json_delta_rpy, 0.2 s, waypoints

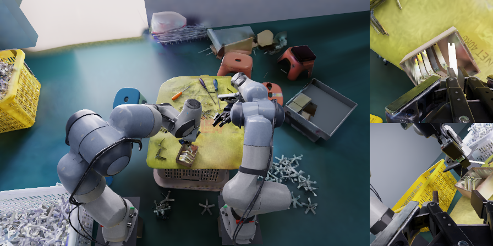R 442 -225 134, -76 65 2, 48 58 -66, 50. L 335 -58 112, -6 4 -100, 59 -80 -7, 11. Camera -190 -26 1188, 52 -1 -85, -2 -100 0

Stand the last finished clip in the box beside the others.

{"right": {"position": {"x": -0.1, "y": -0.9, "z": 0.6}, "rotation": {"roll": 0.1, "pitch": -0.3, "yaw": 0.1}, "grip": 0.57}, "left": {"position": {"x": 1.8, "y": -3.8, "z": 0.1}, "rotation": {"roll": -0.4, "pitch": -0.3, "yaw": 0.0}, "grip": 0.01}}
